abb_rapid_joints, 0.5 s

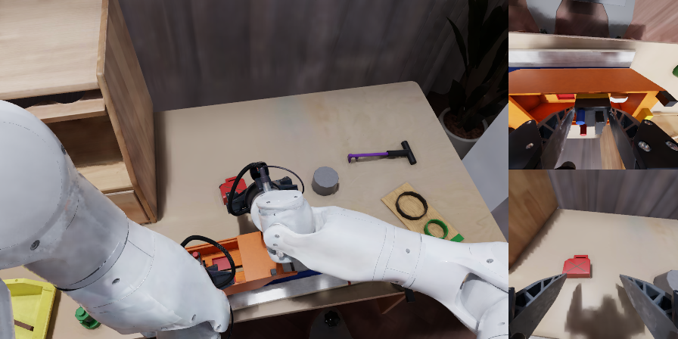R joints -42 -50 15 -105 93 22 -59, 504 -72 86, 70 13 -71, 17 -98 -1, 85. L joints -36 -96 60 -131 -14 38 -25, 331 77 101, 50 7 -86, -9 100 3, 47. Camera 88 -12 817, 54 -8 -84, -14 -99 0
T_ROB_R: MoveAbsJ [-41.5,-50.5,14.7,-105.0,93.1,21.5,-58.9], vmax, fine, tool0;
T_ROB_R: g_MoveTo 85.1;
T_ROB_L: MoveAbsJ [-36.4,-95.7,59.9,-130.6,-13.6,38.4,-25.1], vmax, fine, tool0;
T_ROB_L: g_MoveTo 46.6;

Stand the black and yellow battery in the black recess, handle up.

T_ROB_R: g_MoveTo 86.2;
T_ROB_L: MoveAbsJ [-33.5,-96.8,61.0,-129.1,-13.1,39.9,-24.2], vmax, fine, tool0;
T_ROB_L: g_MoveTo 1.5;
